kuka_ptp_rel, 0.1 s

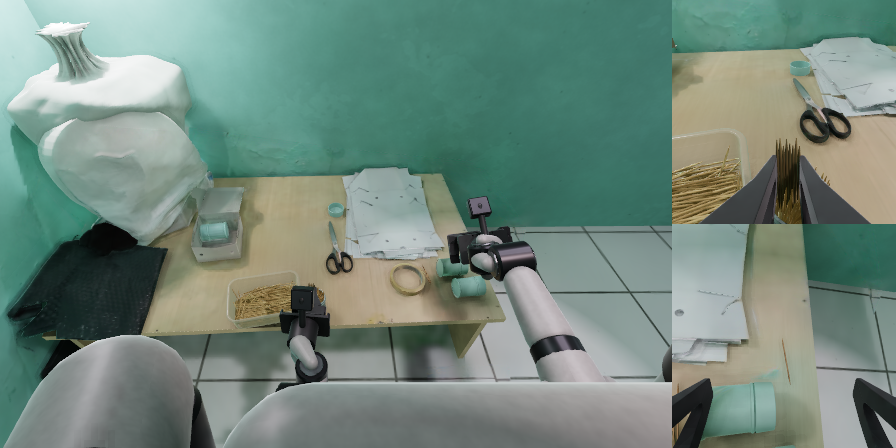R joints 6 14 -1 -98 0 40 0, 594 -271 121, 75 -12 -65, 2 -98 20, 89. L joints 36 2 -4 -95 -11 -20 -4, 474 117 83, 98 -9 -15, -9 -100 1, 14. Torso joints 303. Base. Camera 64 62 733, 69 0 -72, 0 -100 0

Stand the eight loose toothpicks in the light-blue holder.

L: GRIP(27.8)
